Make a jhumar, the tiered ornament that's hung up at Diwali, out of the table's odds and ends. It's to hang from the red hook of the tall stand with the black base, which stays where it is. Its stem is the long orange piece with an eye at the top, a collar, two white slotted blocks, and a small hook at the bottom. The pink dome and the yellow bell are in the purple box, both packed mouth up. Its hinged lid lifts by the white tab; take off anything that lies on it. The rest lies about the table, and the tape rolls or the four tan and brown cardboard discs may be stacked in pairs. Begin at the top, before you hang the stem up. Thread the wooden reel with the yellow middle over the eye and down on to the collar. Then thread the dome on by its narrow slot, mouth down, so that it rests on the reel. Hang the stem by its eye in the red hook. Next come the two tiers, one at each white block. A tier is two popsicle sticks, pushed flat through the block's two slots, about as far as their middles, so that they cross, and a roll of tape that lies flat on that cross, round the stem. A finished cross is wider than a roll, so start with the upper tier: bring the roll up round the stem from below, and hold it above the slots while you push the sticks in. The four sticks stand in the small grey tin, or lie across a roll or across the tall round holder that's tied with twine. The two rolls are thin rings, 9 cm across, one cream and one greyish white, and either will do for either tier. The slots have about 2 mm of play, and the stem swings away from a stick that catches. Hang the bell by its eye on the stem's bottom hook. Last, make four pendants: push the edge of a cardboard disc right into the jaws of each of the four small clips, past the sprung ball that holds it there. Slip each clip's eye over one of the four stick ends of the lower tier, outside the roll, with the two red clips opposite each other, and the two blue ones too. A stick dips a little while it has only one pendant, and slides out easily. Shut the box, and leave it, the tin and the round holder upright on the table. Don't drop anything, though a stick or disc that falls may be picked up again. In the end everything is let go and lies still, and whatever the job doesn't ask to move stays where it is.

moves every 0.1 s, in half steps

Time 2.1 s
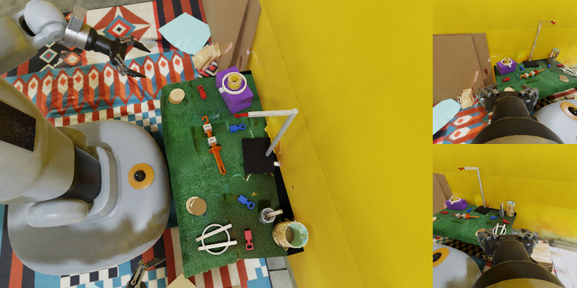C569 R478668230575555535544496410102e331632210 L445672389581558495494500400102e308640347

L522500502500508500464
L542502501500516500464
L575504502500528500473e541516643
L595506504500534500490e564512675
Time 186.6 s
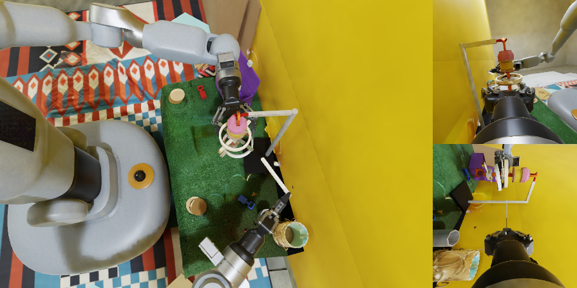C569 R547659281563499577500400499001e414650193 L516663312511512401401513491090e419638396

R503590557500460502500 Le506480515
R503590553500466502500 L497504504
R490564547500480502500e561480510
R479530543500492502500e529476487
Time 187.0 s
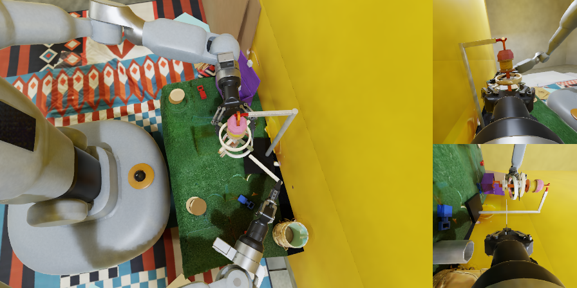C569 R545673291547499588500400498001e427649198 L515664313511513401401513491090e419636398

R468516533496494501500
R471504528 Le508482512
R486500514 Le508482512
R493502505e506488489 L498504500
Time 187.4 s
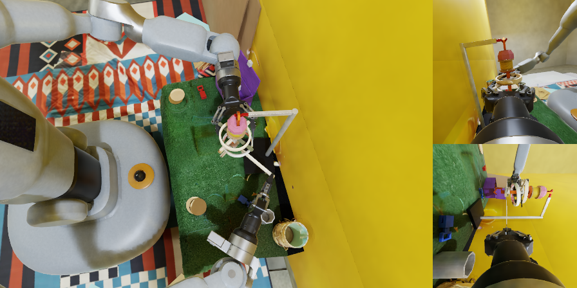C569 R541674296545500589501400499001e426648196 L515663313511513401401513491090e420635399

Re510488489
hold
hold
hold
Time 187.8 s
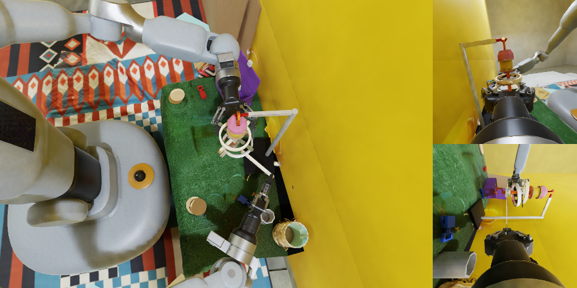C569 R540674296545501589501400500001e427647195 L515664313511513401401513491090e420635399

hold
hold
hold
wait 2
R496500501502500498500
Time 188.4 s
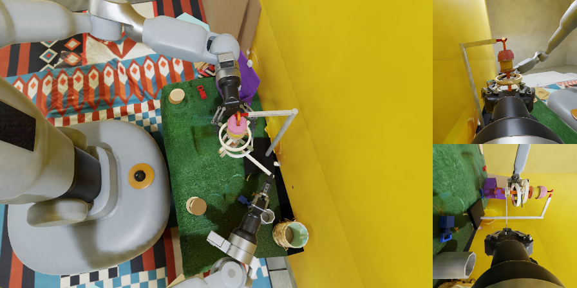C569 R540673296545500589500400499001e427646195 L515663313511513401401513491090e420634399

R493498505
R488502508
R486502510500502500500e505484483
R486504510e508480479
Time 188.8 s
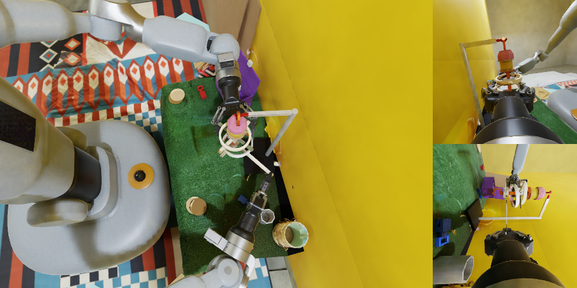C569 R539673297547498588500400498001e427645193 L515663313511513401401513491090e420634400

R482508513
R486502514
R488500510
R488504508e506488491
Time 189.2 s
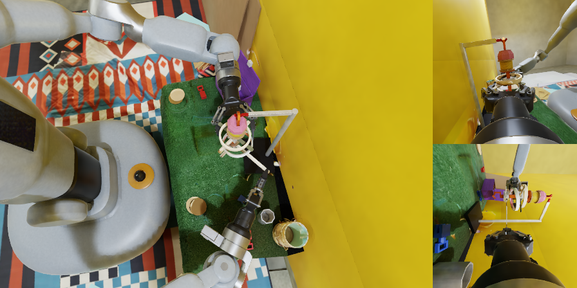C569 R537673299546498589500400498001e427644192 L515663313511513401401513491090e420634400

R488506508e508486489
R490502509
R493498507
R495496503
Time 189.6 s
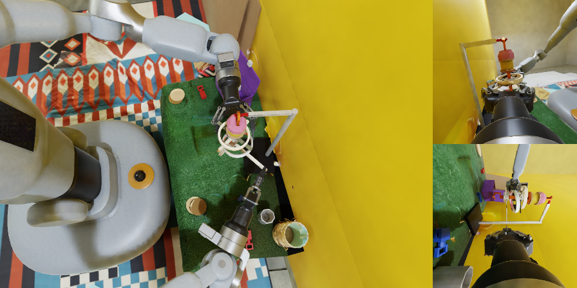C569 R535672300546498589499400498001e428642190 L515663313511513401401513491090e420634400

hold
R498500502e508488491
R498498502e510486489
R495496503
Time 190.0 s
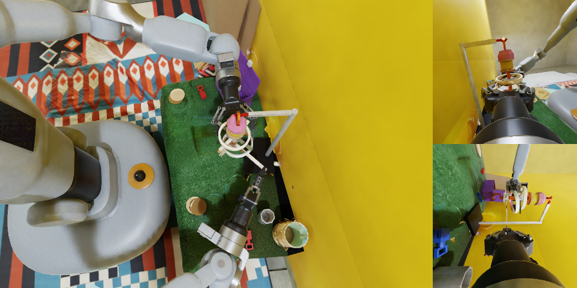C569 R535672300546499589500400499001e429641189 L515663313511513401401513491090e420634400

R495496503
R495500503
R495506505
R493506507
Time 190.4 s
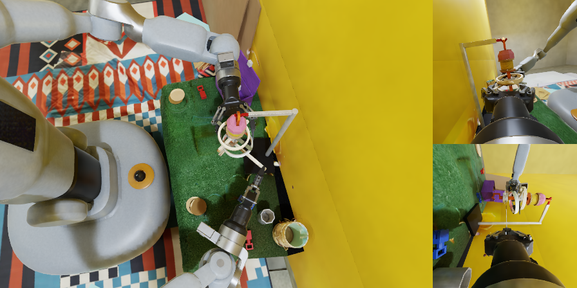C569 R534672301546498589500400498001e429640189 L515663313511513401401513491090e420634400

R490506509
R493504507e507494497
R495504503e507492497
hold
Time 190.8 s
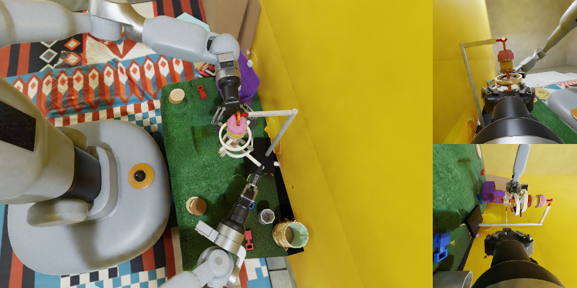C569 R533672302546499589500400498001e429640188 L515663313511513401401513491090e420634399

hold
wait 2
R500502502504500503500 L507500493
R499504504507498507500 L514500486
R495504507505498505500 L512500488
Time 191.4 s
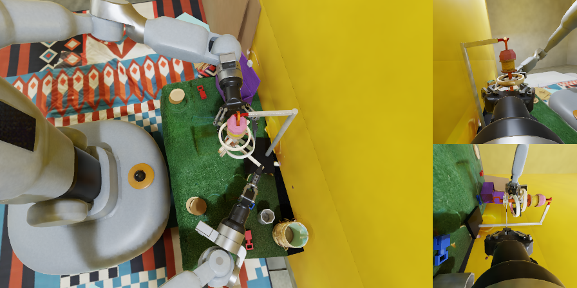C569 R533673302546498589502400496001e429640189 L517663312511513401401513491090e421634399

R495502507 L505502495
R488498512
R481498519 Le505488507
R474498524498500500500 Le507486507
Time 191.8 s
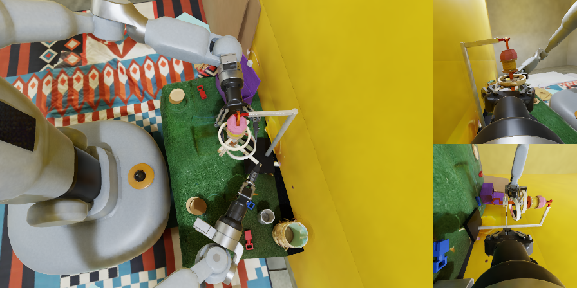C569 R531673305546497589502400496001e428641189 L517663311511513401401513491090e422633398

R469498525496500497500e493494491 L498504500
R477498516
R481500515
R483500515
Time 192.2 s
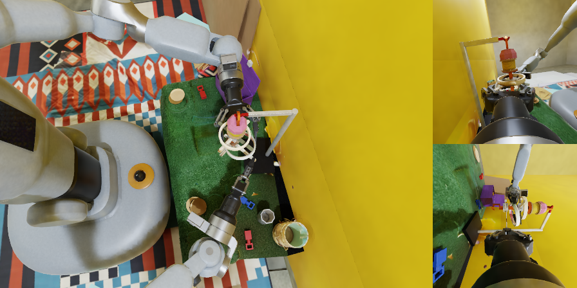C569 R527672308546498589501400497001e427640188 L517664311511513401401513491090e422633399

R479502517
R486502512 Le507484509
R488502510 Le507484509
R488502510 L498504502
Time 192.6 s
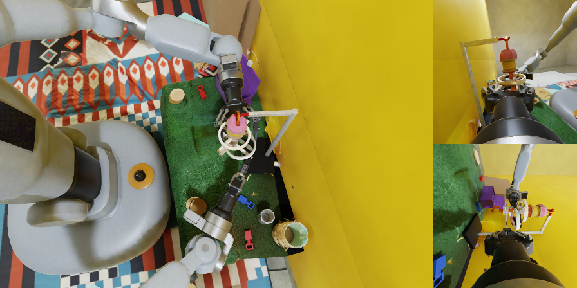C569 R525672310546498589501400497001e427641188 L517664311511513401401513491090e423631400

R486502512
R488502512
R488502512
R488502510
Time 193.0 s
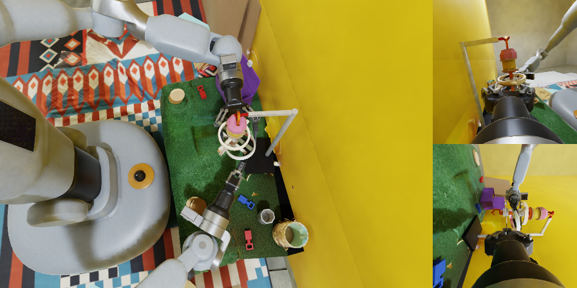C569 R523672311546498589501400497001e426641188 L517664311511513401401513491090e423631400

R491502507
R495502505 Le505488505
R497502504 Le505490505
R497502504
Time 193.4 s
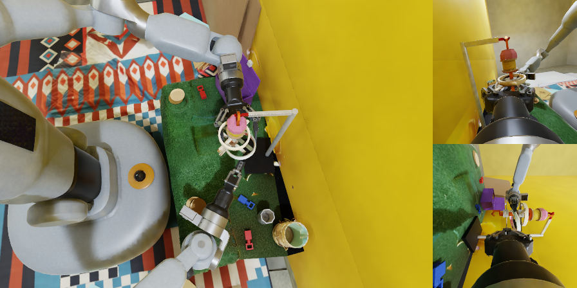C569 R523672312546498589501400497001e426641188 L517664311511513401401513491090e423630401

hold
hold
hold
hold
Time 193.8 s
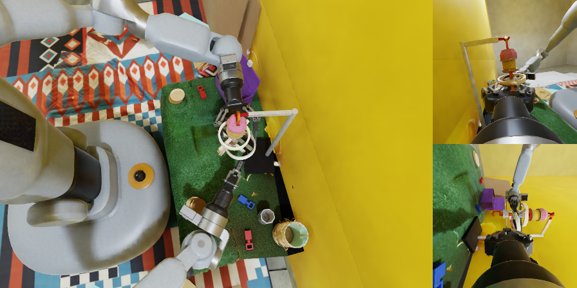C569 R522672312546498589501400497001e426641188 L517664311511513401401513491090e423630401

hold
hold
hold
hold
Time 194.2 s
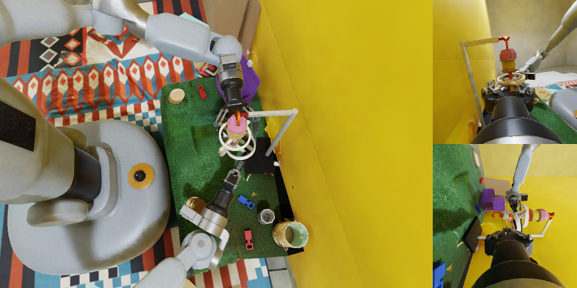C569 R522672312546498589501400497001e426641188 L517664311511513401401513491090e423629401

hold
hold
R500500500498500500514
R500500500498500500510
R500498498500500498506
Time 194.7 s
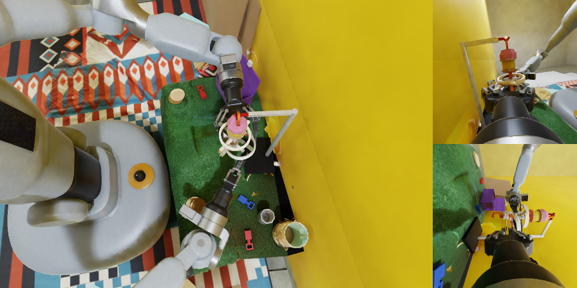C569 R522672313546498589501400498011e426641188 L517664311511513401401513491090e423629401

hold
hold
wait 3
R492500485
R485500469
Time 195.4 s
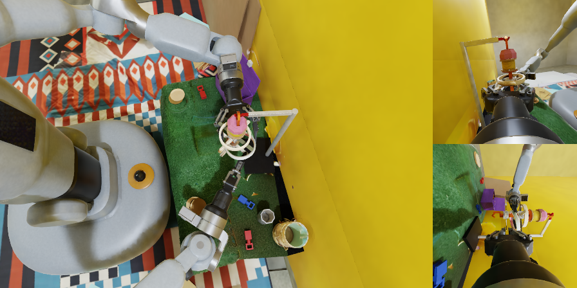C569 R521673310546498589500400498011e425640187 L517664311511513401401513491090e424629401

R480502462 L500502500507502507490
R480498462 L502504500514502514490
R488498478 L502500500511502510490
R495498493 L491502507505502505490
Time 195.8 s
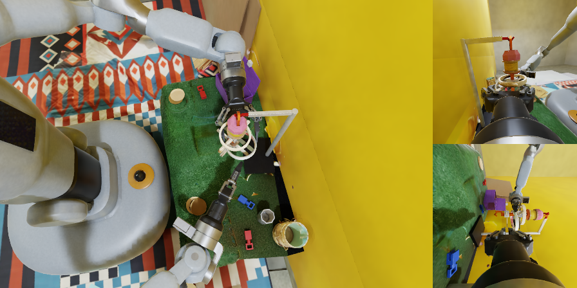C569 R518673304546499589500400498011e422637182 L518664312509520402401507492090e425626402

R498494502 L484508513505502505490
R499494504 L481512517508500503490
R500494502 L484512511508500501490e491482519
L487510508506502501490e495482515
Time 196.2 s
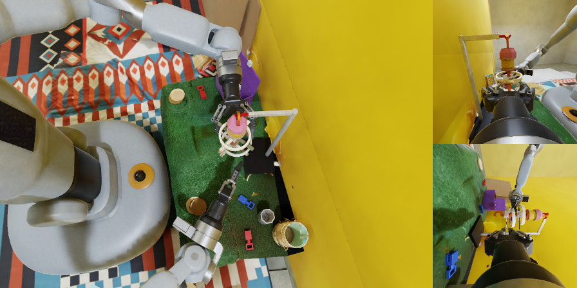C569 R518673304546498589500400498011e422637182 L515666315508524403400505493090e423624405

L491508505
L495510505506500501490
L495512505508500501490
L495512503508500501490
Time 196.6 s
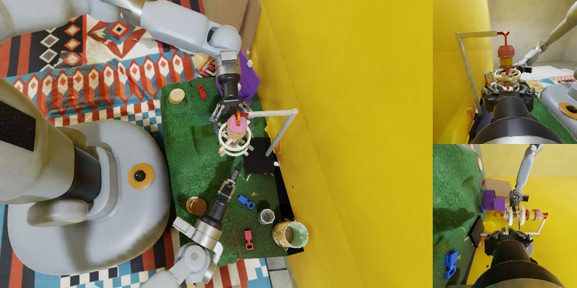C569 R518673304546498589500400498011e422637182 L514668316508529405400505493090e422623406

L495512503508500501490
L495510503506500501490
hold
hold
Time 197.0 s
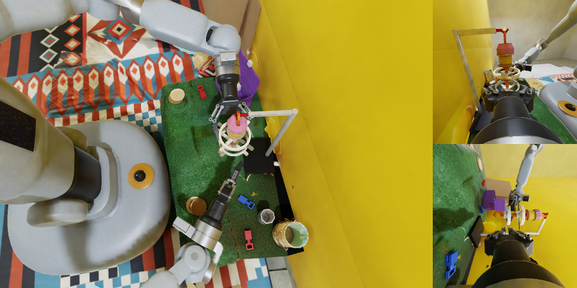C569 R518673304546498589500400498011e422637182 L513669316508531405400505493090e422622407

hold
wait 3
L500500500500500500514
L500500500500500500513
L500500500500500500511
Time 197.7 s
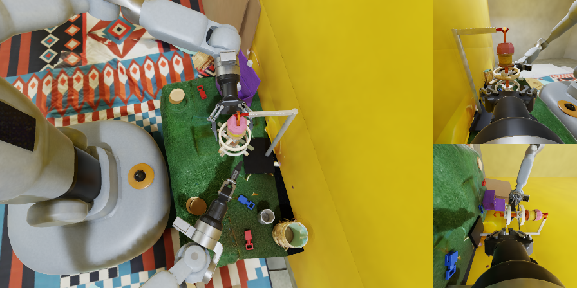C569 R518673304546498589500400498011e422637182 L513669316508532405400505493098e422622407

L500500500500500500505
hold
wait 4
L498496510
L499492520
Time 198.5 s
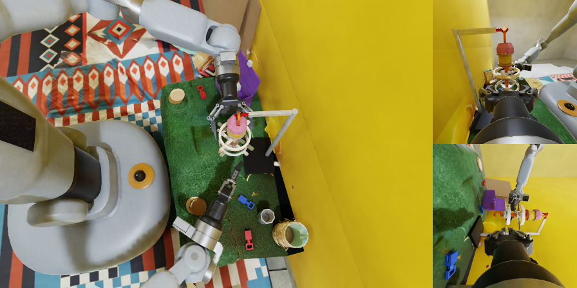C569 R518673304546498589500400498011e422637182 L513669317508532406400505494100e421622408

L498486536
L500482547
L501480553
L501480553
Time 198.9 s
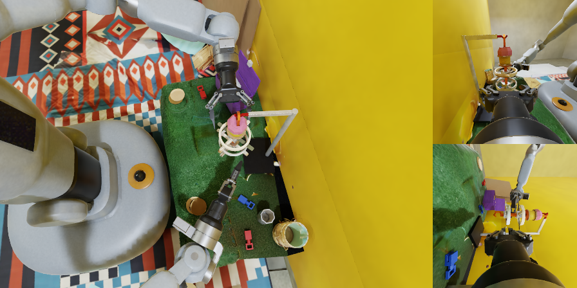C569 R518673304546498589500400498011e422637182 L512666326507532406400504494100e420620410

L501484541
L503488531
L502492514
L503494507
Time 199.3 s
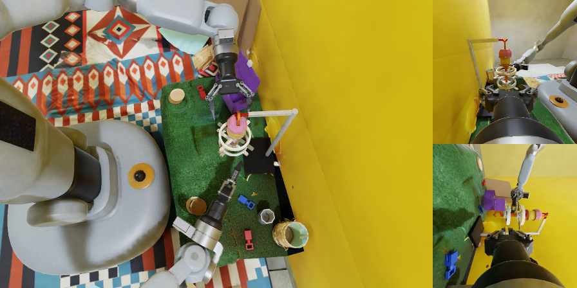C569 R518673304546498589500400498011e422637182 L512665331508532406400504493100e419618412

L502496502
L502496502
hold
hold
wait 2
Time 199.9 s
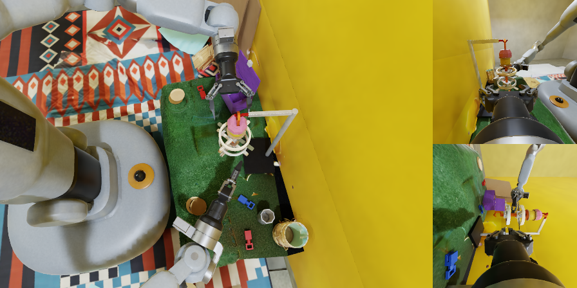C569 R518673304546498589500400498011e422637182 L512664331508532406400505493100e417618412

L500504514503488507492
L499510528506474511492
L490518547511456520484
L485520552514446527484
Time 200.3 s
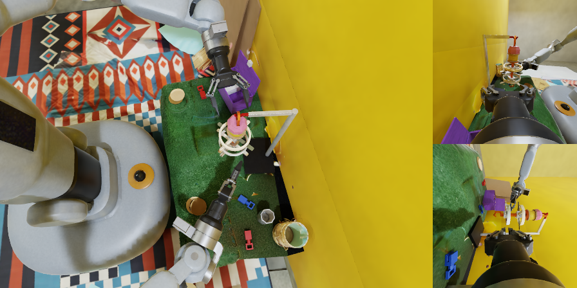C569 R518673304546498589500400498011e422637182 L514667341529540413406495467089e406615420

L479520553513444529484
L480518549514444527484
L480522549514444527484
L482520550513444529484e435486515
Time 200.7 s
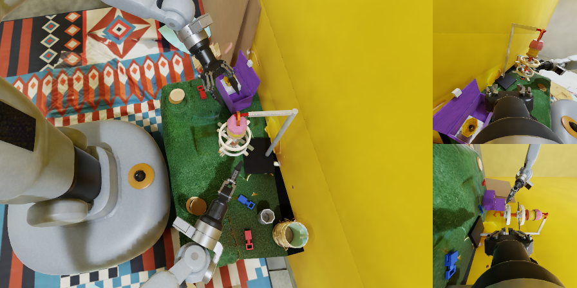C569 R518673304546498589500400498011e422637182 L513672355553557437433483428070e388608427

L482520550513444529484e452494508
L484516550514444527486
L483518554516444527491
L487518553514444527495
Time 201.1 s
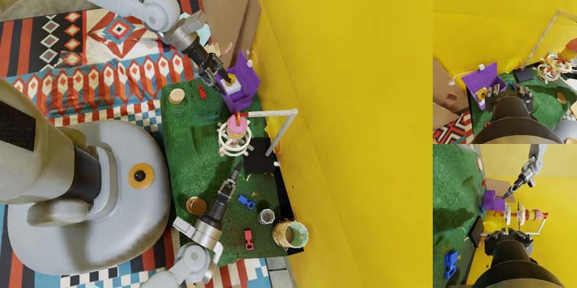C569 R518673304546498589500400498011e422637182 L510677370560574471477482404056e383608428

L489518553514444527500
L491520553514444527500e551514488
L493518554514442527500e567510485
L494518558516442527500
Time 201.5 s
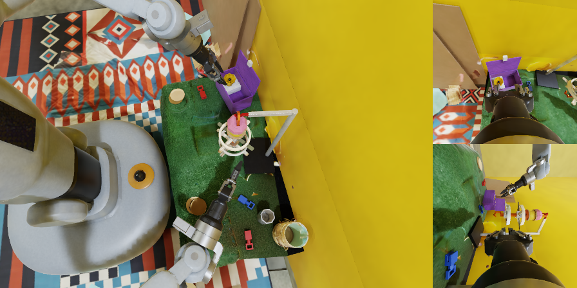C569 R518673304546498589500400498011e422637182 L508681383549587505524492403056e392612425

L497516544512456522500
L500512535510468516500
L501508518505482507500
L502504502e512486502
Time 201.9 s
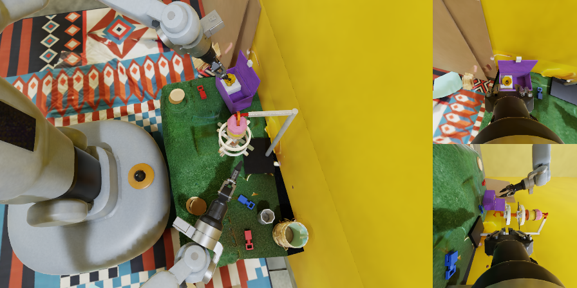C569 R518673304546498589500400498011e422637182 L508683389538591518543500410056e402615422

L498504498e505484505
hold
L498502500
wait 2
L508520503
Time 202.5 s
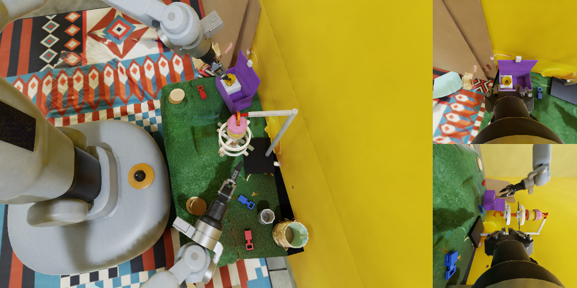C569 R518673304546498589500400498011e422637182 L508683389539590518543500410056e402613422

L517534505
L513536504
L510530504e514488498
L510524504e514482500
